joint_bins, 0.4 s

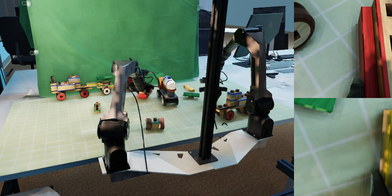R joints 0 104 -59 2 48 15, 318 -295 17, 1 0 -100, -29 -96 0, 31. L joints -25 139 -111 -21 23 27, 561 6 27, 57 -42 -71, -59 -80 0, 52. Camera -689 424 499, 88 -31 -36, -33 -94 0

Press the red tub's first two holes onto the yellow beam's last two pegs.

144 112 121 128 152 141 50 128 128 128 127 127 128 103
